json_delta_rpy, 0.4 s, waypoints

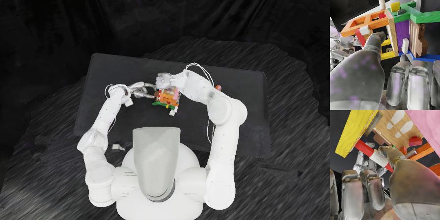R 523 5 182, 29 8 -96, -29 -94 -16, 18, tips -42 -82 196, -41 -107 197, -24 -78 98, -3 -82 92, 18 -87 80. L 508 61 115, -32 -89 -33, 86 -13 -49, 57, tips -51 61 200, -50 128 200, -25 75 101, -5 78 96, 15 80 86. Camera 42 -27 1288, 30 1 -96, 2 -100 -1

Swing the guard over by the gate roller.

{"right": {"position": {"x": 0.1, "y": -2.0, "z": 3.3}, "rotation": {"roll": 1.6, "pitch": -0.6, "yaw": 0.0}, "grip": 0.00, "ring": {"ring_x": -0.1, "ring_y": -0.1, "ring_z": -0.1}}, "left": {"position": {"x": 0.0, "y": 0.0, "z": -0.1}, "grip": 0.62, "thumb": {"thumb_x": 0.2, "thumb_y": 0.6, "thumb_z": -0.1}, "index": {"index_x": 0.2, "index_y": -0.4, "index_z": 0.0}, "little": {"little_x": -0.1, "little_y": 0.1, "little_z": -0.1}}}
